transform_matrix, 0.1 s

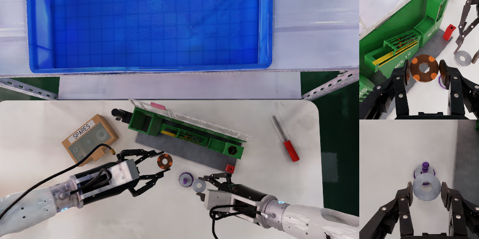R 342 18 90, 6 67 -74, 100 -9 0, 40. L 417 125 182, 29 -70 -65, -91 -42 5, 43. Camera 470 4 870, 10 11 -99, 5 -99 -11
right matrix: 0.064 0.996 0.059 0.342 0.739 -0.087 0.669 0.018 0.671 0.001 -0.741 0.090; gripper: 0.040
left matrix: 0.306 -0.907 0.288 0.417 -0.580 -0.418 -0.699 0.125 0.755 0.047 -0.654 0.182; gripper: 0.043

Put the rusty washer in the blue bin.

right matrix: 0.065 0.996 0.059 0.342 0.738 -0.087 0.669 0.018 0.672 0.000 -0.741 0.090; gripper: 0.028
left matrix: 0.331 -0.889 0.318 0.438 -0.566 -0.456 -0.686 0.141 0.755 0.047 -0.654 0.209; gripper: 0.032
